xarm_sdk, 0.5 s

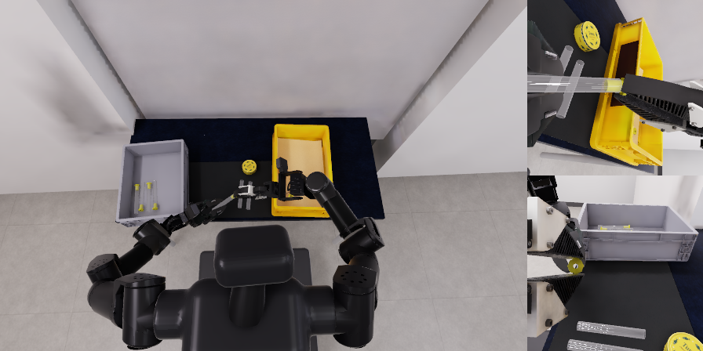R 449 69 174, 11 79 -60, 7 -61 -79, 23. L 423 142 120, 51 -77 -38, -86 -49 -16, 18. Camera 21 -29 1385, 39 -1 -92, -1 -100 1
right.set_servo_cartesian([449.1, 68.7, 173.7, -127.5, -7.1, -2.6])
right.set_gripper_position(236)
left.set_servo_cartesian([423.2, 142.1, 120.3, -157.8, -65.6, -80.5])
left.set_gripper_position(189)

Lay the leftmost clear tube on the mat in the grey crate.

right.set_servo_cartesian([448.6, 76.8, 168.4, -128.2, -6.2, -0.4])
right.set_gripper_position(90)
left.set_servo_cartesian([423.3, 142.8, 119.8, -157.8, -65.7, -80.4])
left.set_gripper_position(61)
